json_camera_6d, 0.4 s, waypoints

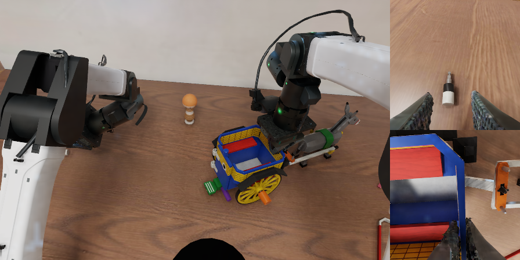R 185 43 587, -2 70 72, 93 -25 27, 5. L -332 20 677, -88 36 31, -6 -73 68, 36. Camera 567, 3 -70 -71
{"right": {"position": [0.185, 0.043, 0.587], "rotation": [-0.372, -0.672, 0.641, 0.928, -0.251, 0.275], "gripper": 0.005}, "left": {"position": [-0.332, 0.020, 0.677], "rotation": [-0.474, -0.578, -0.665, -0.063, -0.730, 0.680], "gripper": 0.036}}

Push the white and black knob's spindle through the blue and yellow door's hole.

{"right": {"position": [0.184, 0.043, 0.587], "rotation": [-0.365, -0.671, 0.646, 0.931, -0.247, 0.270], "gripper": 0.001}, "left": {"position": [-0.328, 0.031, 0.680], "rotation": [-0.473, -0.589, -0.655, -0.067, -0.718, 0.693], "gripper": 0.037}}
